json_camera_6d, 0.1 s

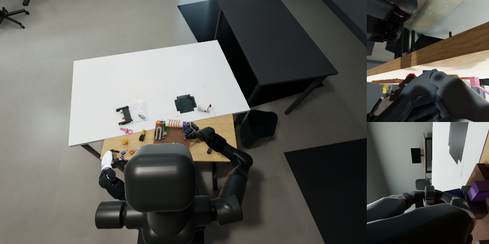R 29 7 1163, -42 -77 48, -1 53 85, 11, tips -22 112 161, -23 144 179, -27 98 112, -46 102 113, -63 103 107. L -394 204 1142, 63 -25 73, -66 -66 35, 32, tips 47 107 159, 50 163 163, 42 111 102, 62 113 95, 77 117 89. Camera 1125, 2 -47 -88
{"right": {"position": [0.029, 0.007, 1.163], "rotation": [0.906, -0.353, 0.232, -0.009, 0.534, 0.845], "gripper": 0.011, "thumb": [-0.022, 0.112, 0.161], "index": [-0.023, 0.144, 0.179], "middle": [-0.027, 0.098, 0.112], "ring": [-0.046, 0.102, 0.113], "little": [-0.063, 0.103, 0.107]}, "left": {"position": [-0.394, 0.204, 1.142], "rotation": [-0.395, 0.709, 0.585, -0.665, -0.660, 0.351], "gripper": 0.032, "thumb": [0.047, 0.107, 0.159], "index": [0.050, 0.163, 0.163], "middle": [0.042, 0.111, 0.102], "ring": [0.062, 0.113, 0.095], "little": [0.077, 0.117, 0.089]}}

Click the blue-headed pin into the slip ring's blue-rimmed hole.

{"right": {"position": [0.029, 0.007, 1.163], "rotation": [0.906, -0.353, 0.232, -0.008, 0.534, 0.845], "gripper": 0.000, "thumb": [-0.022, 0.111, 0.162], "index": [-0.023, 0.144, 0.179], "middle": [-0.027, 0.098, 0.112], "ring": [-0.046, 0.102, 0.113], "little": [-0.063, 0.103, 0.107]}, "left": {"position": [-0.390, 0.201, 1.146], "rotation": [-0.397, 0.701, 0.592, -0.660, -0.666, 0.347], "gripper": 0.028, "thumb": [0.047, 0.106, 0.159], "index": [0.050, 0.163, 0.163], "middle": [0.042, 0.111, 0.102], "ring": [0.062, 0.113, 0.095], "little": [0.077, 0.117, 0.089]}}
